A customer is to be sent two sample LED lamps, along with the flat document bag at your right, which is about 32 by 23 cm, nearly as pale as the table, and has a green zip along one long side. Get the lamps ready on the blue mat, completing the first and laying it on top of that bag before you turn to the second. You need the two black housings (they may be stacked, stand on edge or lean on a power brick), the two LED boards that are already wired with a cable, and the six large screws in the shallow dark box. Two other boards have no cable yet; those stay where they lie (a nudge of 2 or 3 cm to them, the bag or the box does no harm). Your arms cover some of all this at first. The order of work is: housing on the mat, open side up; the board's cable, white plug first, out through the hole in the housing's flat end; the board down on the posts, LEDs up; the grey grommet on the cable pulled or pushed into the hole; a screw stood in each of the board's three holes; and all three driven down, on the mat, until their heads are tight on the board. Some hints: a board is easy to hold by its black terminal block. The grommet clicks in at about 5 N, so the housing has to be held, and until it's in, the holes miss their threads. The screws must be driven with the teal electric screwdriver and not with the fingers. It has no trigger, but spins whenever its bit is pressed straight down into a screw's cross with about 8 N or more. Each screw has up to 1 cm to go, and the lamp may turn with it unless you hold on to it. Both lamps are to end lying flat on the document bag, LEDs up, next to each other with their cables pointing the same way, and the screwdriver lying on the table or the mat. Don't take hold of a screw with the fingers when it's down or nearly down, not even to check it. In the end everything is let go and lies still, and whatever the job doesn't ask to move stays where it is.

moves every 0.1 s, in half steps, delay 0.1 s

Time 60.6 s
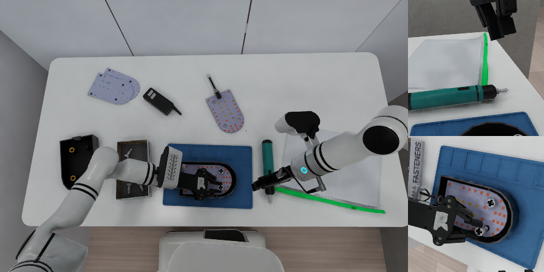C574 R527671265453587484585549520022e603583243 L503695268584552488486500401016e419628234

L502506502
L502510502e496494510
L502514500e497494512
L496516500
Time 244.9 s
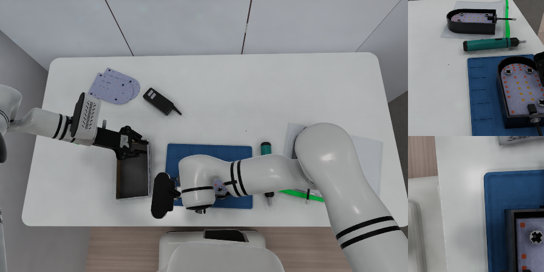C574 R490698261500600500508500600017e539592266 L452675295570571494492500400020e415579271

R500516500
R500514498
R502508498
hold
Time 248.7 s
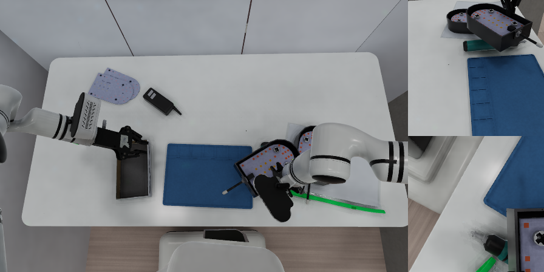C574 R545683269500600500449500586003e590575258 L452675295570571494492500400020e415579271

R544494508500490500498
R556492511500480502498
R575492514502482500498
R550494510502492500498
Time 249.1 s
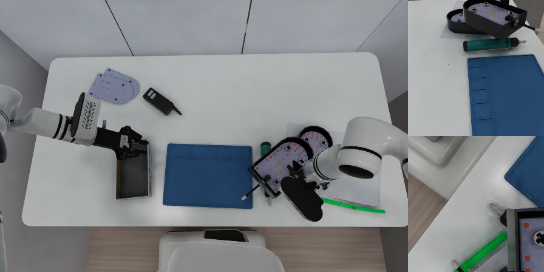C574 R557682270500600499438501578003e598572251 L452675295570571494492500400020e415579271

R548494510500490500498
R555494513500482502498
R575494518502484498498
R548496510502490500498
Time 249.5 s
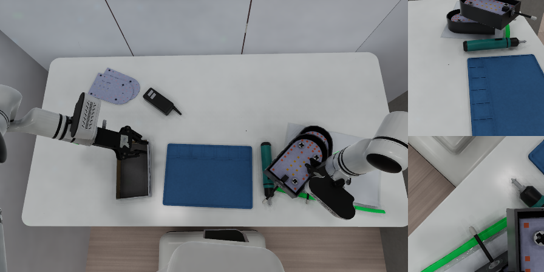C574 R569681272500600499428501570003e603569245 L452675295570571494492500400020e415579271

R548496510502490500498
R557494513500484502498
R575494516500482500498
R549496514502490500498
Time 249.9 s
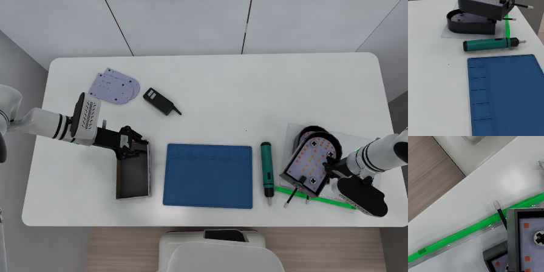C574 R580681273500600499420501560003e606566240 L452675295570571494492500400020e415579271

R549496512502492500498
R557496513502482502498
R577496516502482498498
R550496510500492498498
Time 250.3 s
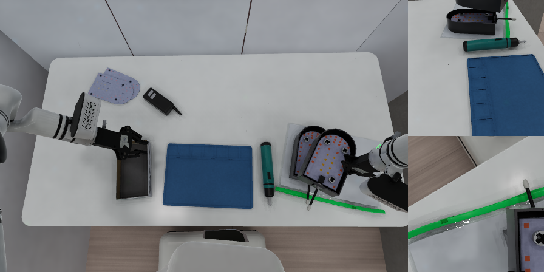C574 R592680275500600500413500549003e609566236 L452675295570571494492500400020e415579271

R547498512500492500498
R557500513502482502498e509520484
R575502514502482498498e509524484
R548502508500490500498
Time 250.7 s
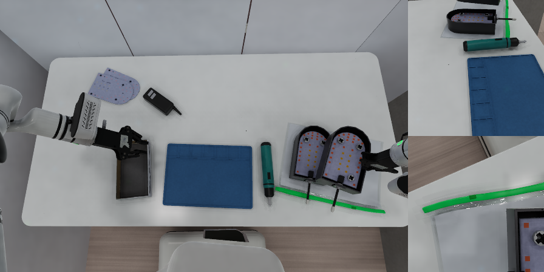C574 R604680277500600500407501537003e610568234 L452675295570571494492500400020e415579271

R542512510500492502498
R551522512500484502498
R560522509500488500498
R532530507
